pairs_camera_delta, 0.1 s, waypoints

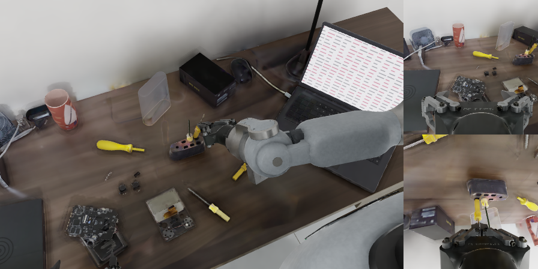R -5 -23 1028, -48 -19 86, -83 41 -37, 3. L -229 239 794, -14 -36 92, 98 -15 9, 102. Camera 971, 0 -53 -85

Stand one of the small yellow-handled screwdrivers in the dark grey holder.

R: position x=+3 y=+4 z=+1 rotation rx=-0.8 ry=+0.0 rz=-0.1 grip=-3
